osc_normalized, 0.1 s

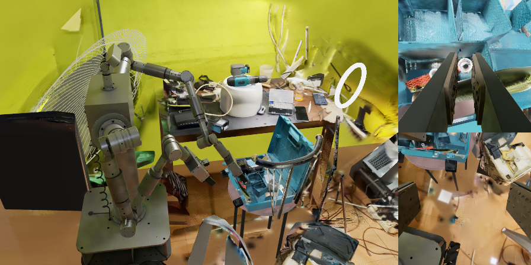R 353 -306 317, 55 16 -82, 27 -96 0, 75. L 587 -86 77, 54 -20 -81, -1 -97 23, 11. Camera 142 -1491 1376, 12 82 -56, 99 -14 0

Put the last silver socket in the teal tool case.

[0.000, 0.000, 0.000, 0.000, 0.000, 0.000, -0.88, 0.018, -0.011, -0.020, 0.000, 0.000, 0.000, 0.99]
